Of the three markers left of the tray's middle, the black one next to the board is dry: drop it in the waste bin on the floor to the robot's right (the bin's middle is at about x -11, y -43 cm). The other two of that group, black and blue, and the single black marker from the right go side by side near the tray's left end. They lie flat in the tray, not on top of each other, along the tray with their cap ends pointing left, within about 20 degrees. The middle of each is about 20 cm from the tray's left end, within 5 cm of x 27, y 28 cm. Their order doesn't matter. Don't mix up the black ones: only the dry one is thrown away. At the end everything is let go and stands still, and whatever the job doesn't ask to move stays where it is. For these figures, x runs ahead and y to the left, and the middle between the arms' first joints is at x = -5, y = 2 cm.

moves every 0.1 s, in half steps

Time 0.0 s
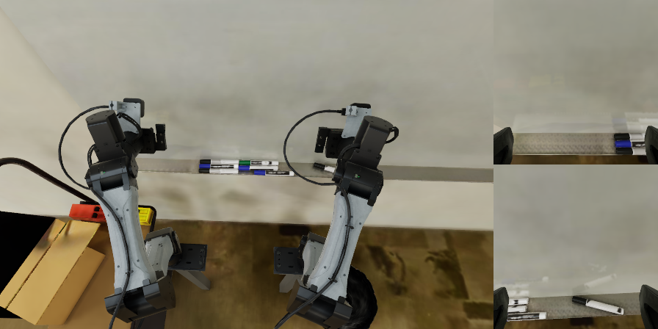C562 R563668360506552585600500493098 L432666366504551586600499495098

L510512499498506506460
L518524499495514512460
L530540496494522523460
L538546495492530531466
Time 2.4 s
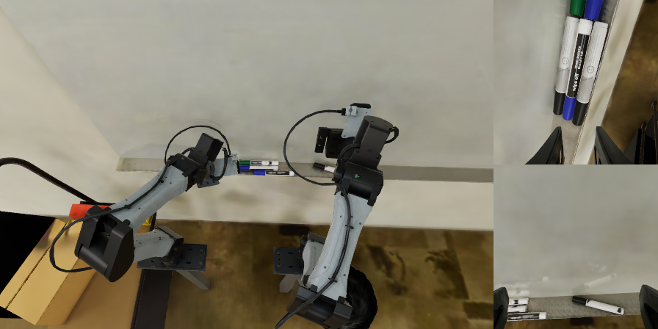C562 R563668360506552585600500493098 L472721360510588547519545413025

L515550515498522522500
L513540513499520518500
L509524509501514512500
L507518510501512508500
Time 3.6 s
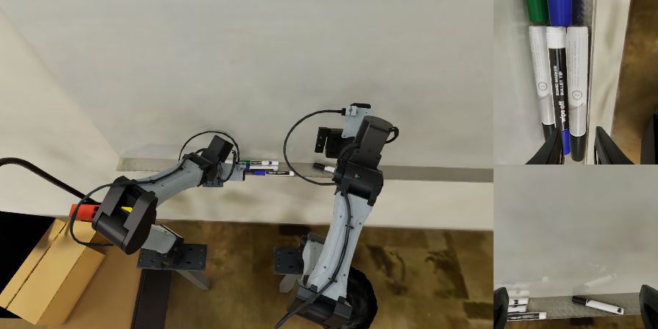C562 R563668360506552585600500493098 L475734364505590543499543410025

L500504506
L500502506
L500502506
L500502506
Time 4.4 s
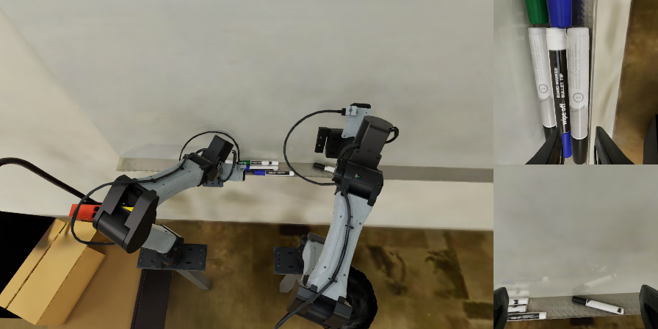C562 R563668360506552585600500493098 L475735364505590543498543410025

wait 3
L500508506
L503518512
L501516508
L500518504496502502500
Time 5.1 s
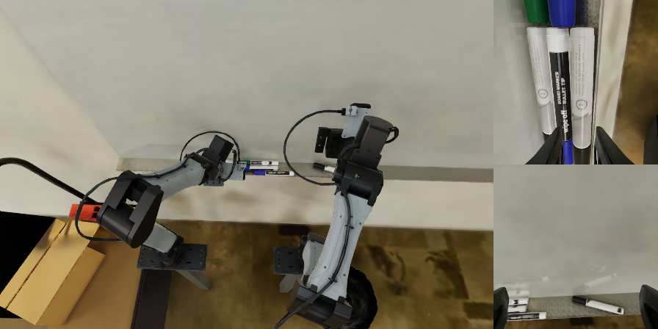C562 R563668360506552585600500493098 L475737366504590543498543410025

L503514508
L502512506
L502510506
L505510508
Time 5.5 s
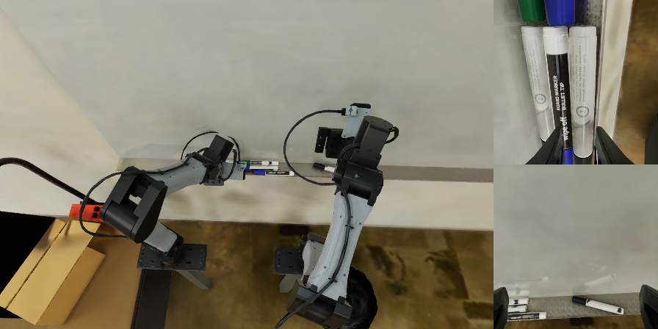C562 R563668360506552585600500493098 L475739368504590543498543410025

L502510504
L502512502496500500500
L502512504
L502510506
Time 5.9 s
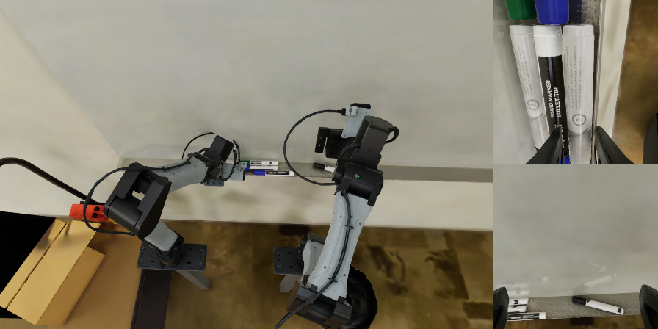C562 R563668360506552585600500493098 L474741368503591542497542409025

L504504506
L504504506
L504504506
L504504506
L504504506
L504504506
L504504506
L504504506
L504504506500500500495
L504504506500500500495
L505504508500500498490
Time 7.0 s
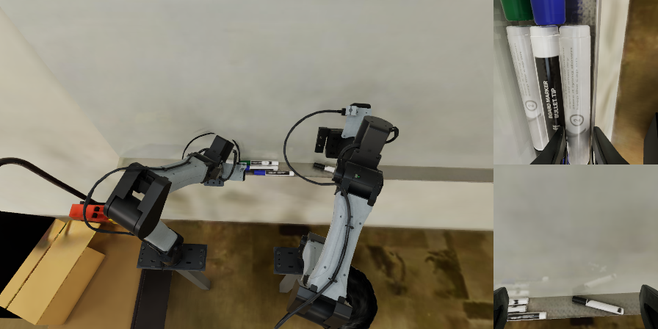C562 R563668360506552585600500493098 L474741367503591541497541409020

L505502508500500498490
L505502508500500498491
L502502502498500500492
L502500502500500500495
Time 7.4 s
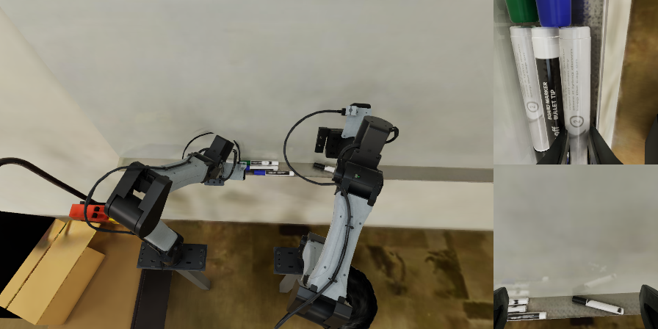C562 R563668360506552585600500493098 L475742368504591542497542409016

L502500502500500500495
L502500502498500500505
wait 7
L504490506502500498500
L505480508506500496500
L507468510510500493500
L507456510512500493500
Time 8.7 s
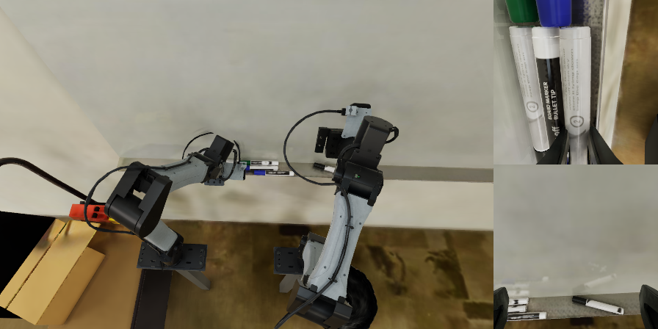C562 R563668360506552585600500493098 L475741368504591542497542409016

L507442510515500491500
L505432508517500489500
L502432502515500491500
L498438496511500491500
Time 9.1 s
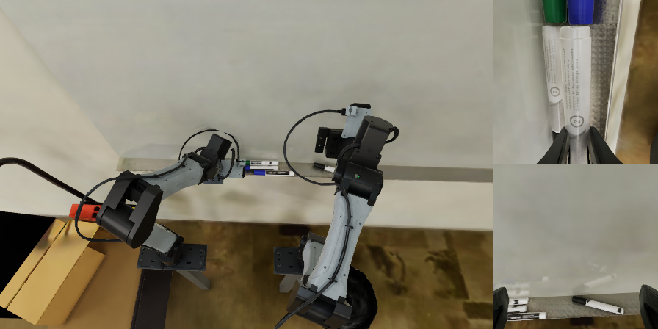C562 R563668360506552585600500492098 L475735368506588547499547412016

L470454506506500498500
L445464520500500502500
L455472521
L459468521502508500500
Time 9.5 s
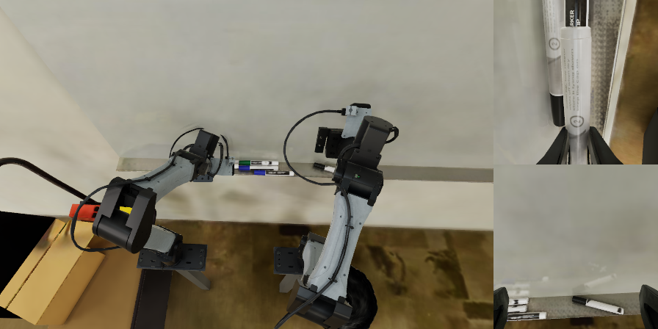C562 R563668360506552585600500492098 L465734369501590544500544410016

L453466521504510498500
L441466520504508498500
L439466516510510495500
L439468510512512495500
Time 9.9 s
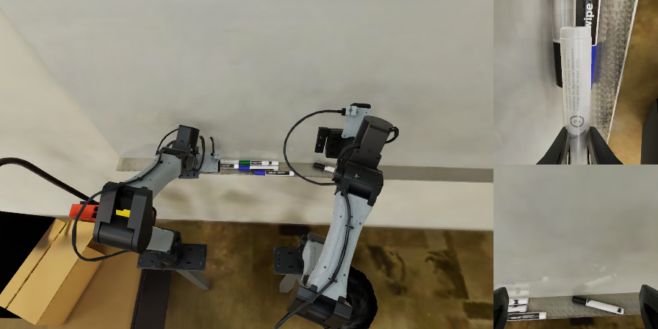C562 R563668360506552585600500492098 L452733371499590543502543410016

L438474504512514495500
L438484498510514495500
L438488496508516495500
L444488498510516495500
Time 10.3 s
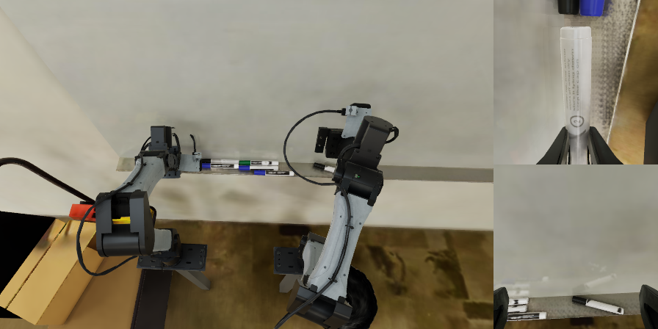C562 R563668360506552585600500492098 L439732372499590544503544410016

L474486500510516497500
L499500508510516497500
L509512517508514495500
L507518514504508496500
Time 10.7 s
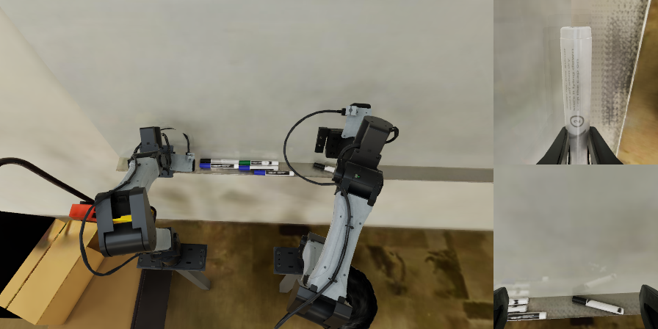C562 R563668360506552585600500492098 L434733374501588548498548412016

L509526507500506494500
L511520509502506494500
L511514507502504496500
L512512505502504496500
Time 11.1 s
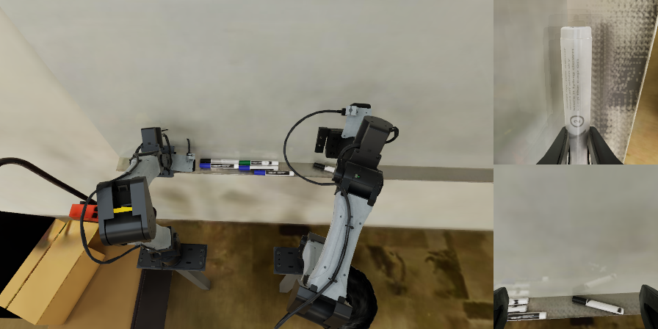C562 R563668360506552585600500492098 L433737376502588548498548412016

L510510505
L512510505
L512512503
L512510505
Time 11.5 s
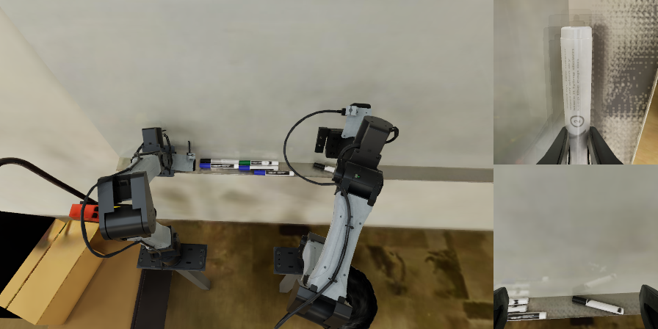C562 R563668360506552585600500492098 L433739377502588548498548412016

L514508503
L514504501
L514498499
L514498499
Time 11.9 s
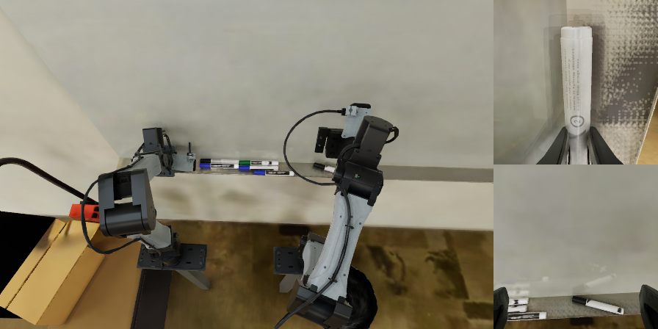C562 R563668360506552585600500492098 L433740378502588548498548412016

L514498499
L514498499
L512496499
L510496499
L508494501
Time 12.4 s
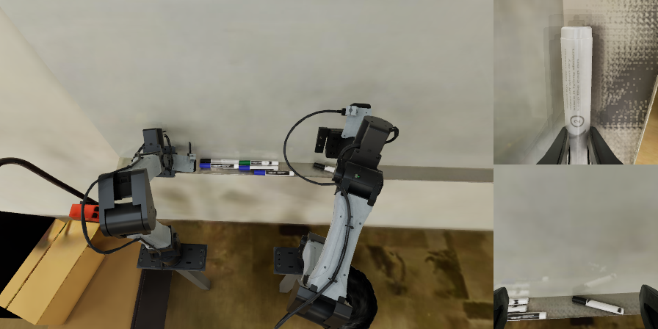C562 R563668360506552585600500492098 L434741377503588547498548412016

L506494502
L504494502
L502494502
L500494502
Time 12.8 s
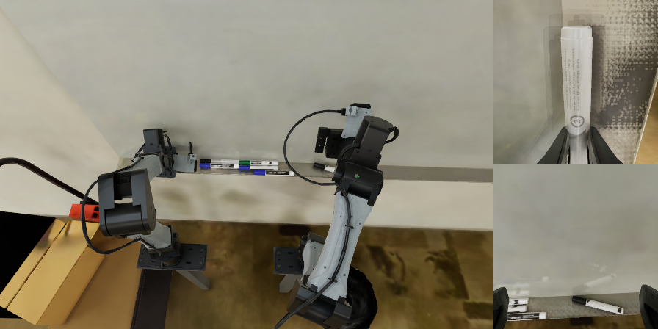C562 R563668360506552585600500492098 L434740377504588548497548412016

L500494502
L500496502
hold
hold
hold
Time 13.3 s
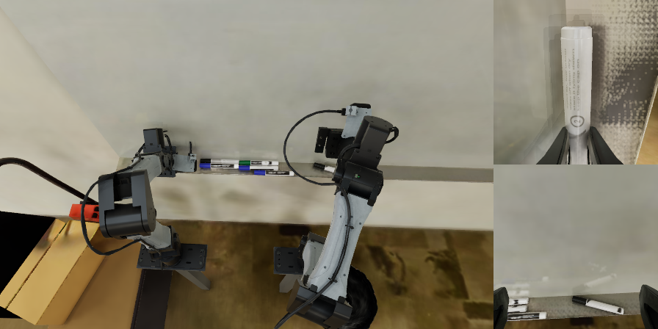C562 R563668360506552585600500492098 L435740378504588548497548412016

R502512500498494494460 L498500500500500500514
R504526498495486488460 L498500500500500500509
R506548498490476479460 L498490504502500500500
R506558498490466471465 L498480506506500500500
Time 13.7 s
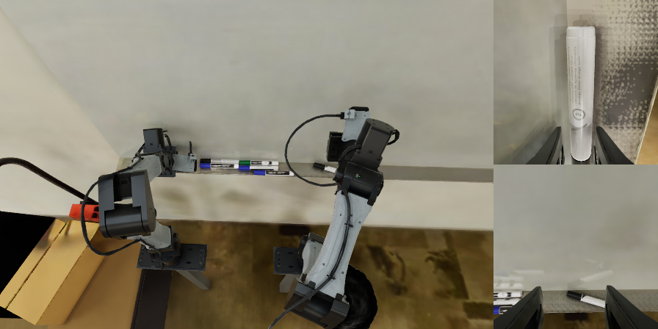C562 R564673359505555583600495497039 L435739378504587549497549413025

R504562500490460467477 L499468508510500501500
R504560502492456465494 L498462506512500501500
R504560502491454463500 L498460502510500501500
R504560502493452462500 L498458500510500501500
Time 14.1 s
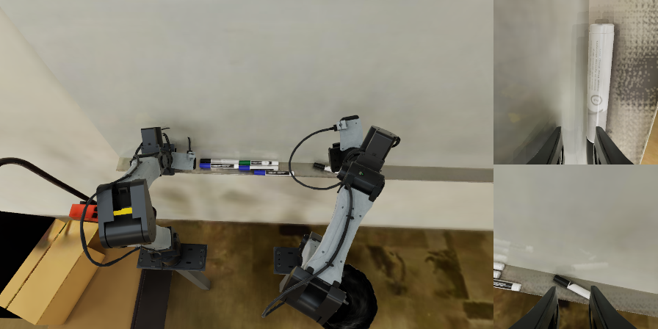C562 R566685359499562578597482515025 L434734378503584554497554416025

R504560502493452462500 L500460496508500501500
R502556500493452462500 L499464490506500502500
R504556500493452462500 L527482480496500498500
R506556502493454462500 L554500474486500497500
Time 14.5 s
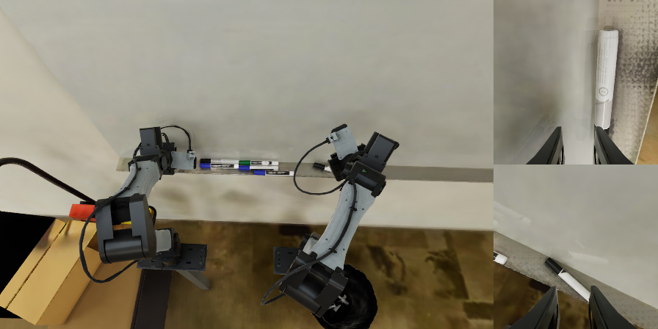C562 R567695359494568573588468536025 L438729376505583556496556417025

R502540502498464472500 L547508481486498499500
R502534502498468474500 L543504485490492501500
R504534502498470476500 L549500485492490503500
R504540502496470476500 L559498482494490502500
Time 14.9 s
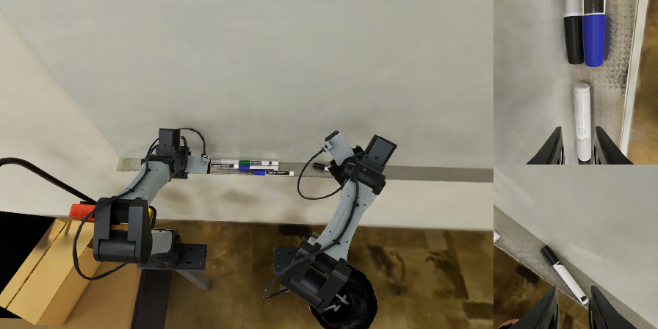C562 R568701359492571570576459550025 L450731372508587549494550414025

R506544500494470476500 L559496482498488504500
R508544499494468474500 L559496482500486504500
R510544497494470474500 L557498482500486504500
R510546497494470474500 L555502484500484504500
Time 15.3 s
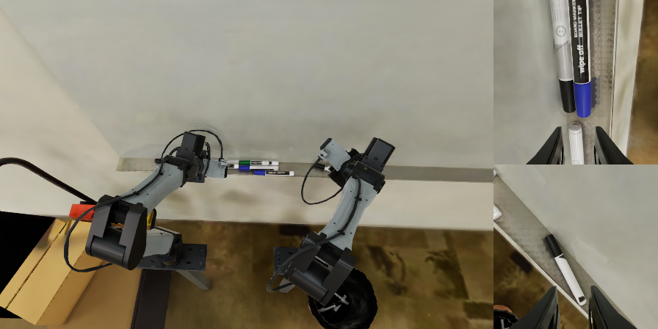C562 R568708359490575565564454562025 L464730368510587549493550414025

R512546497494470472500 L557504486500484504500
R512546497494472474500 L555506488500484506500
R514554495492470470500 L539522507500484506500
R516562495490466469500 L522530531502484506500
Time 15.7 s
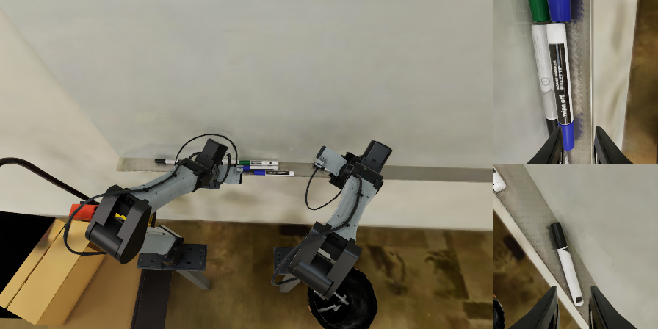C562 R569716359490578561549450572025 L474734364508587548494548413025

R514570503490466469500 L506520534504486504500
R511568511490470473500 L500506524504492506500
R507562512490474477500 L499492520506494504500
R501552510493478480500 L497494518504496504500
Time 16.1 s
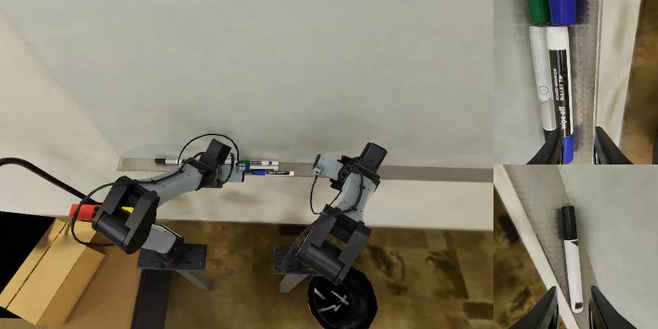C562 R572726360493582557532448579025 L475736366507587548497548412025

R498534504495484486500 L497494516504496504500
R498528504495488490500 L497494516504496506500
R499524510497490492500 L499494516504496504500
R497526510498492494500 L499494512
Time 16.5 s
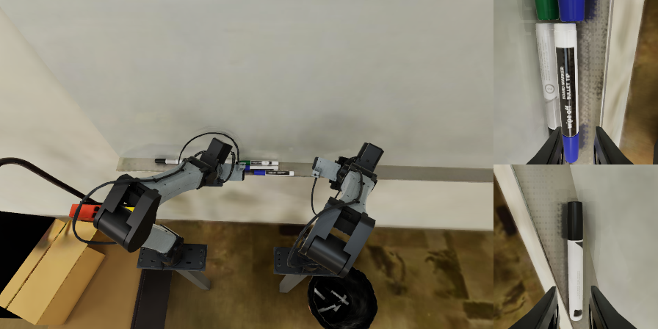C562 R572730362494583555526448581025 L474736367505587549498550413025

R495526508498492496500 L500496506
R494524506498492496500
R494524506498492496500
R494522506498492496500
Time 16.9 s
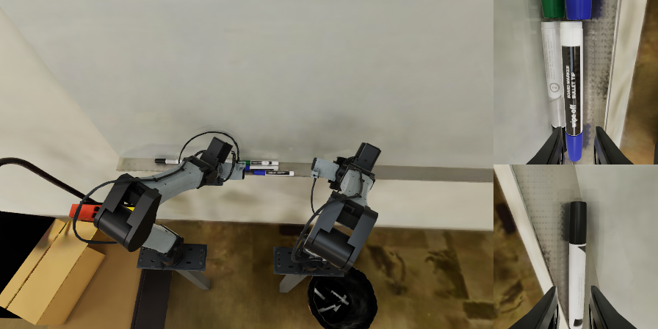C562 R572733363495584554524448582025 L474736368504586550498550414025

R494518504498494496500
R494514502498494496500
R494510500
R494508500
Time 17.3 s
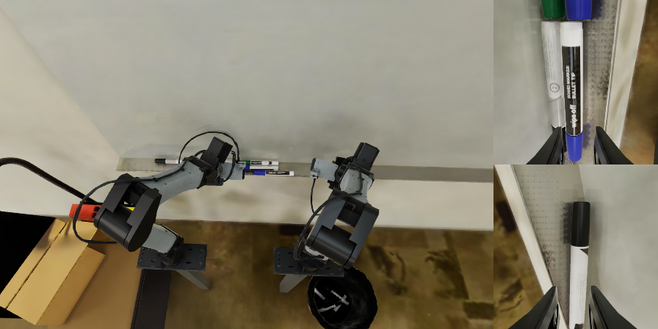C562 R572734363495584554523449583025 L474736368504586550498550414025

R494508500
R494506500
R496506500
hold
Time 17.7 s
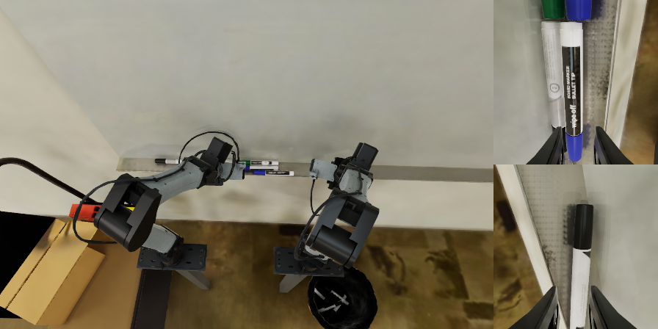C562 R572734364495584553521449583025 L474736368504586550498550414025

hold
hold
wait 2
R505508510 L505508508
R509516517502502500500 L507516516
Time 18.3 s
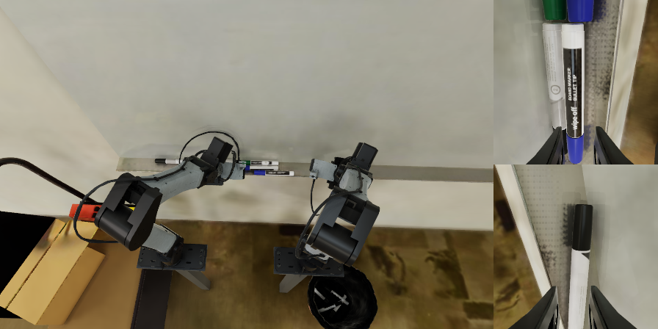C562 R572735365495584554520448583025 L475736369504586550498550414025

R512522521 L505522518
R509520517 L501520514
R507514512500502500500 L499514510
R505510510 L499512508
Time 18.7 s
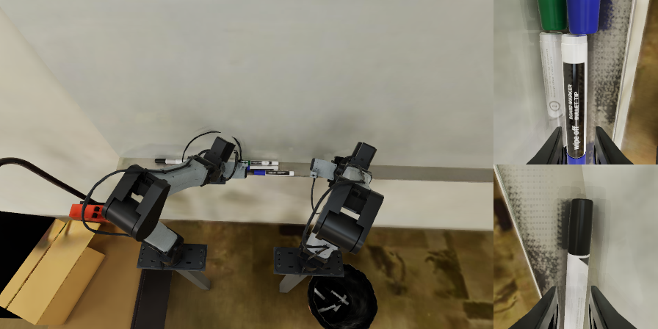C562 R573739367495584554519447583025 L476739371504586550498550414025

R505510510 L497512510
R502512506 L495512508
R500514506 L495514508
R501514508 L493514509
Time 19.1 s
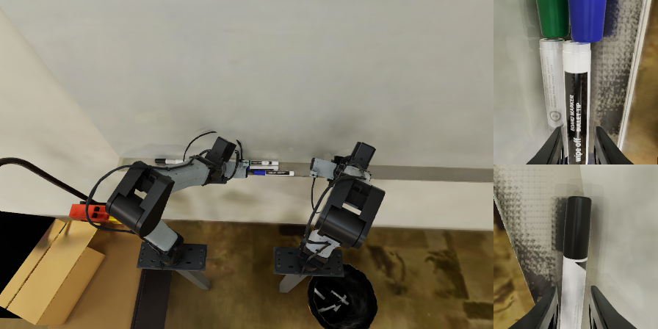C562 R574741369496584555519447583025 L477741372505586551498551414025

R502514506 L491514509
R502508502498504504500 L490510505
R500506498498504504500 L490506503
R500506498498504504500 L490506501
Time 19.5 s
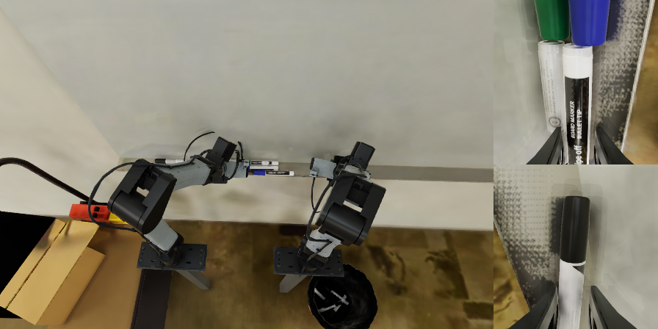C562 R574741370496583555518446582025 L477742373505586551498551414025

R500506498498504504500 L490506501
R500506498498504504500 L490506501
R500506498498504504500 L490506501
R500506498 L492506501
R500506496 L492504499
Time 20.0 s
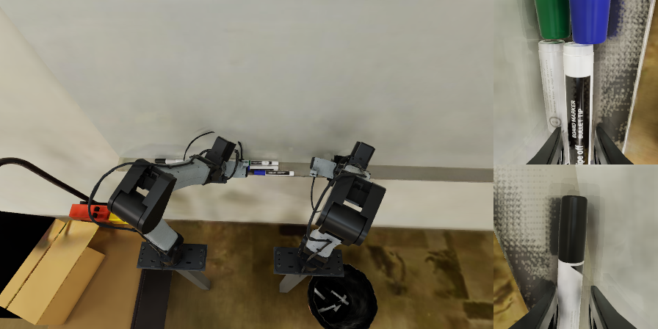C562 R574741370496583555519446582025 L477742373505586551497551414025

R500506496 L492506499
R500506496498502502495 L492506499498500502495
R500506496498502502495 L492506499498500502495
R500504496498502502490 L492506497498500502490
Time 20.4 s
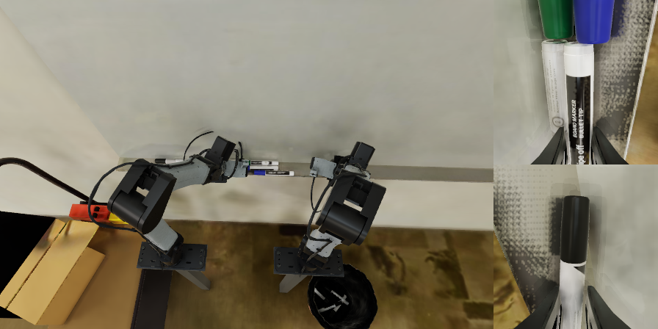C562 R574742370496583555520447582019 L477742373505586551497551414019

R500504496498502502490 L492506497498498502490
R500502498498502502491 L492506497498498502491
R500502498498500500492 L492504499500498500492
R500502498498500500495 L492504499500498500495
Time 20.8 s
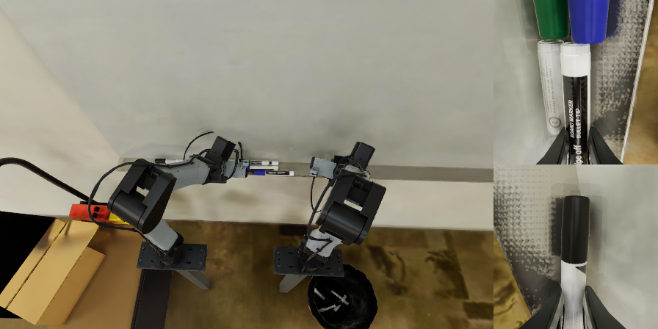C562 R574742370496583555521447582017 L477742373505586550497550414016

R500502498498500500505 L494504498500498502495
L492504499500498502505
L492504499
L494504498
L494504498
L494504498
L494504498
L494504498
L494504498
R502490504504500498500 L496496500502498500500
R504480506506500496500 L496486502506498498500
R504470506508500495500 L498472504508498495500
R505458508512500493500 L498462506512498493500
